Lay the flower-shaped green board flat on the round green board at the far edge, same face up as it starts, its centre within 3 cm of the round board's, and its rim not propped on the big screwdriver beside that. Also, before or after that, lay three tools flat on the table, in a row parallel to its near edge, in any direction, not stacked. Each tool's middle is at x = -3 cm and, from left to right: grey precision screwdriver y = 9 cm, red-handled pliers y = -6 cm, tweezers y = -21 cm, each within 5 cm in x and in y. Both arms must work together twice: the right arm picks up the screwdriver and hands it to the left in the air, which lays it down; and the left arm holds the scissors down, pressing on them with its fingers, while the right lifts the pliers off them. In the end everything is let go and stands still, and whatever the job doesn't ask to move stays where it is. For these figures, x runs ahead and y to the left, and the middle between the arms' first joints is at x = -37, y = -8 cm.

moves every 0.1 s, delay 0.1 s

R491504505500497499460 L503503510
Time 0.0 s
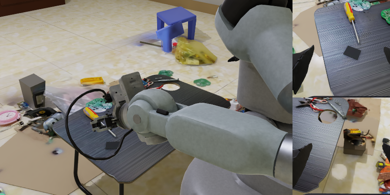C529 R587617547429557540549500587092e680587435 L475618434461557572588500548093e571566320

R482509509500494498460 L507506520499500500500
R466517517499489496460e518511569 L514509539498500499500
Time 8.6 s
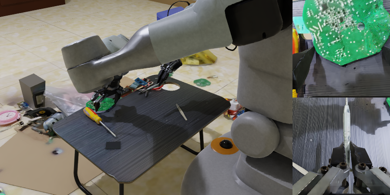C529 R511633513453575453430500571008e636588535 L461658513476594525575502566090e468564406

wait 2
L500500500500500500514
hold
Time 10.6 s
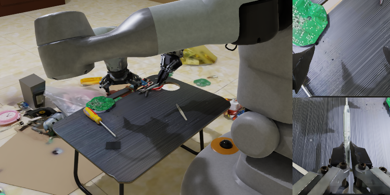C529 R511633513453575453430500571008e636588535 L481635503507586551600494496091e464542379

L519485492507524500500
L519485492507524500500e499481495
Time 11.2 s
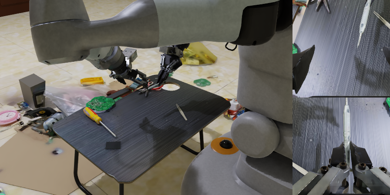C529 R511633513453575453430500571008e636588535 L495627501536577553583499445091e463535379

L525514513503514500500
L521516514503511500500
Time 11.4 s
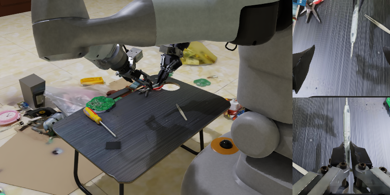C529 R511633513453575453430500571008e636588535 L501629504542575550577500436091e462536384

L514514511502507500500
L510510508501505500500
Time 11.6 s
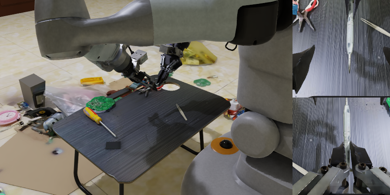C529 R511633513453575453430500571008e636588535 L505631507545574549573501431091e462538388

L503506503e500508505
L500503501e501507500
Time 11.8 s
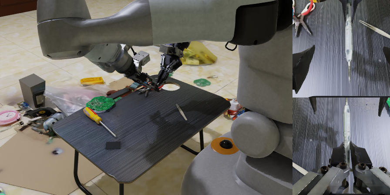C529 R511633513453575453430500571008e636588535 L506633507546574548571502429091e462539390

L498501500
L497500500
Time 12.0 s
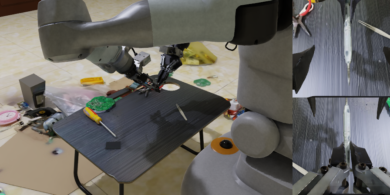C529 R511633513453575453430500571008e636588535 L506632508546574549571502430091e462540390

L497501499
L497501499
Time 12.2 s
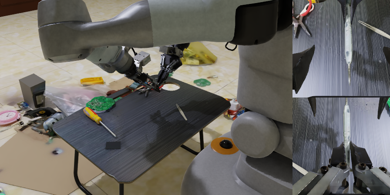C529 R511633513453575453430500571008e636588535 L506632508546574549571502430091e462540390

hold
hold
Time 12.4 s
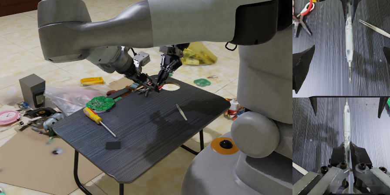C529 R511633513453575453430500571008e636588535 L506633507546574549571502430091e462540390

hold
L500500500500499500460
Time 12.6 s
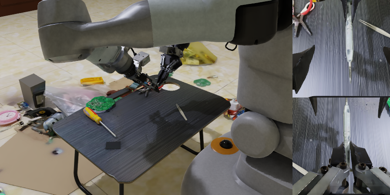C529 R511633513453575453430500571008e636588535 L506633507546574549571502430091e462540390

L500500500500499500460
L501499500500500500460
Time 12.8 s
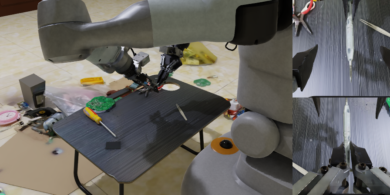C529 R511633513453575453430500571008e636588535 L505633507546574549572502430064e462540390

L501499500500500500460
L501499500500500500460
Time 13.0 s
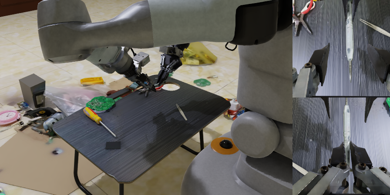C529 R511633513453575453430500571008e636588535 L505633507546574549572502430041e462540389

L501499500500500500460
L500499500500500500473
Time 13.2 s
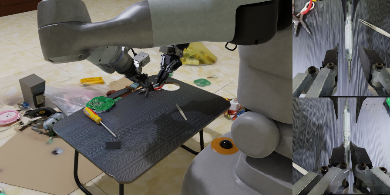C529 R511633513453575453430500571008e636588535 L506633507546574549572502430012e462540389

L500500500500500500488
L499500500500500500493
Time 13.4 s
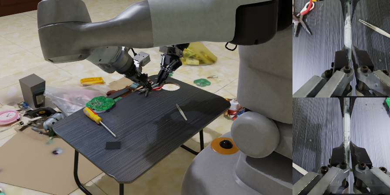C529 R511633514453575454430500571008e636588535 L506633507546574549572502430007e462540389

L499500500500500500493
L500500500500500500493
hold
R500500500500500500521
R500500500500500500521
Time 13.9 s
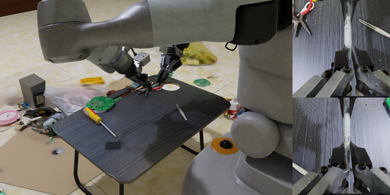C529 R511633513453575453430500571010e636588535 L506633507546574549571502430007e462540389

R500500500500500500518
R500500500500500500507
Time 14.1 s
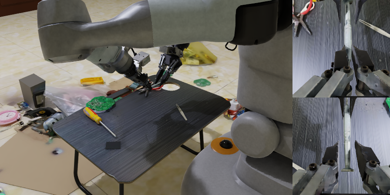C529 R511633513453575453430500571026e636588535 L506633507546574549571502430008e462540390

hold
hold
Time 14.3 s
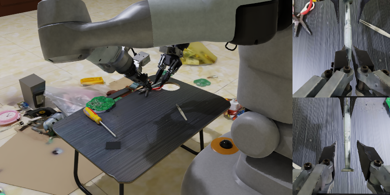C529 R511633513453575453430500571028e636588535 L506633507546574549571502430008e462540390

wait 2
R505492504500501499500
R509484508
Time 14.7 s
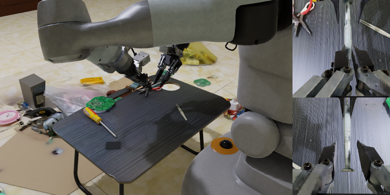C529 R512632513453575453430501571028e637588535 L506633507546574549572502430008e462540390

R510487506499511497500 L494501491
R510496500498521495500e531456525 L488503481
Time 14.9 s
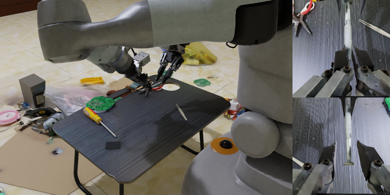C529 R514629516451576457435502576028e640585537 L505632506546574549571502430008e462540388

R513502491498524493500e531400553 L484511462
R520509499500527489500e518384555 L486516450
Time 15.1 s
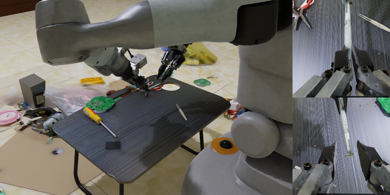C529 R513627513447574460445505583028e644575542 L501634500545574549572503430008e463539382

R525514501500532486500e507396541 L490524440
R531518504499536483500e503421526 L494526439e515507453
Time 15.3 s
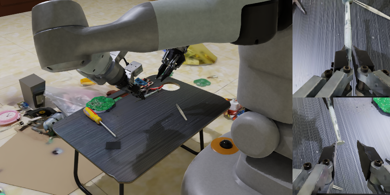C529 R513626511444576466457509590028e645560550 L498638488545574549572503430008e465539373

R534518503499538483500e501451514 L496526441e517507456
R533516500499537483500e498477506 L495523445
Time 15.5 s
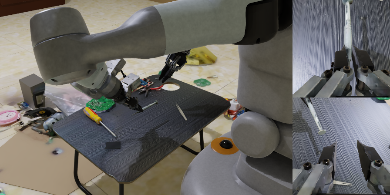C529 R516628513444580477479513597028e645551553 L496644476545575549572502430008e468540364

R530514494498535485500e492494503 L496522458
R525512491498533487500 L497524467
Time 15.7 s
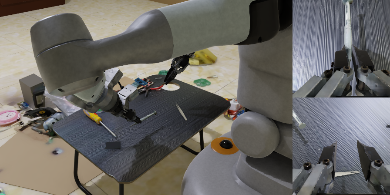C529 R521631513448584489504515599028e644549553 L495648467546574549572502430008e470540359

R520514488498530488500 L497523482
R513514486497526491500e471514502 L496522489
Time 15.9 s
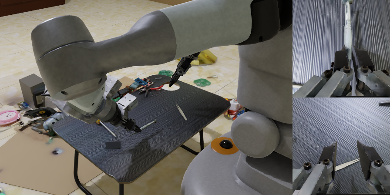C529 R526634512454589499528515595028e640551554 L495653462546574549572502430008e471541358

R508513489497525492500e469516500 L499517496
R509515491498525491500 L500512499
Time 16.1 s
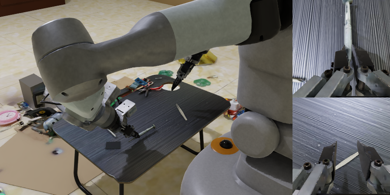C529 R528636511460591506546515587028e634555554 L494656461546574549572502430008e471542358

R507515490498525492500 L500506500
R507515492497526492500 L500503500
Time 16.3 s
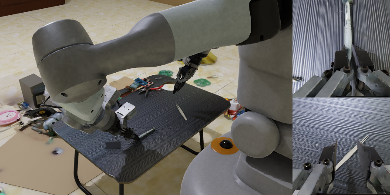C529 R529639509467594511563513577028e628559553 L494657462546574549572502430008e470542359

R508515493497526492500 L500503499
R507515494498526492500 L500502499
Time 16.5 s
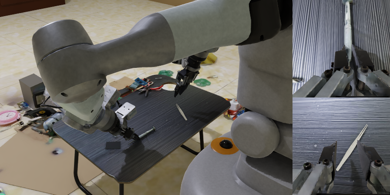C529 R531642508475596515577510563028e621563552 L494657462546574549572502430008e470542359

R507515493498524492500e466503496 L500503499
R506514493498522493500e468494498 L500503499
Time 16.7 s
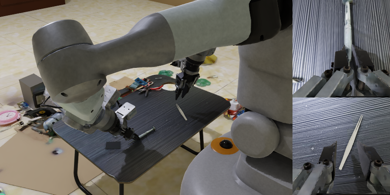C529 R533645505483597516588507548028e615565551 L494657462546574549572502430008e470542359

R505510499500518494500 L500502499
R505510498499515495500 L500502499
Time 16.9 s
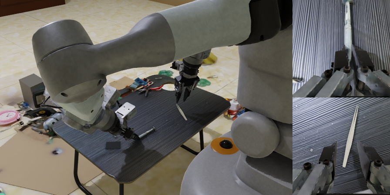C529 R535647505489598518594504535028e610564550 L494657462546574549572502430008e470542359

R503507499499511496500 L500502499
R503505500500507497500e485485502 L500502499
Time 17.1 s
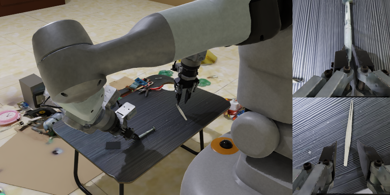C529 R535649504494598517596501527028e607562550 L494657462546574549572502430008e470542359

R501503501501503499500e490488502 L500502499
R500501503 L500502499
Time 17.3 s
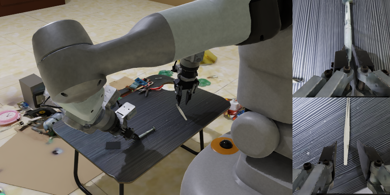C529 R536649504495598518597501525028e605560551 L494657462546574549572502430008e470542359

L500502499
L500502499
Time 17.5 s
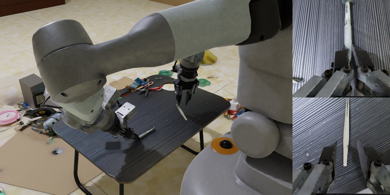C529 R536649504495598518597500525028e604560551 L494657462546574549572502430008e470542359

L500502499
L500502499
L500502499
L500502499
L500502499
L500502499
L500502499
L500502499
L500502499
R500510499499501500500 L500501499499500500514
R501520499498502499500 L500500499499500500514
R504522499e497500499 L499490500499500500512
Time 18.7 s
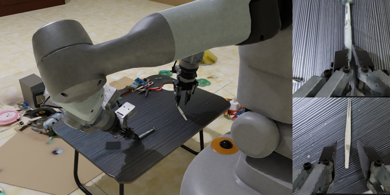C529 R535653504495598517597501523028e604561550 L494657462546574549572502430015e470542359

R503517499e494495501 L500481500500501500505
R501510501 L494470508
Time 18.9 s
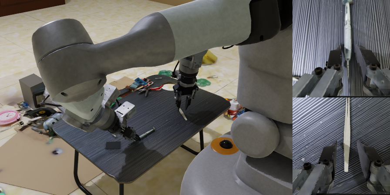C529 R536656504496599517597500523028e604561550 L494654461546575548571501430020e471541358

R501508500 L489465514
R501505499 L489471513
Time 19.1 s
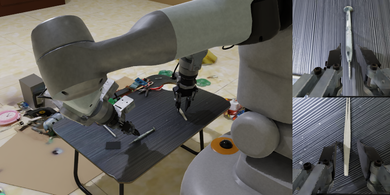C529 R536658505496598517597500523028e603560550 L492648464546575548571501430020e471539357

R502503499 L493480509
R502502499e497494501 L498490504
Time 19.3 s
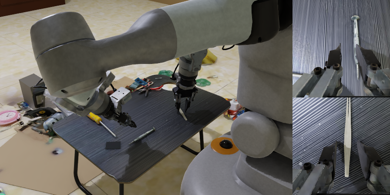C529 R536658504496598517597500523028e603560550 L490644465546575548571501430020e471539357

R502502499e497494501 L499494503
R502502499 L501497500
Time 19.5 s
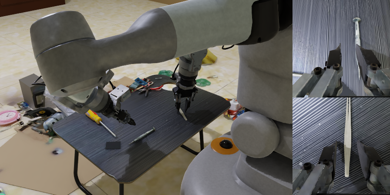C529 R536658504496598517597500523028e602559550 L490643466546575548571502430020e471538357

R502502499 L501497500
R502502499 L501497501
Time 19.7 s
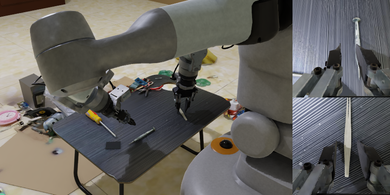C529 R536658504496598517597500523028e602559550 L490643466546575548571502430020e471538357

R502502499 L501498501
R502502499
R502502499
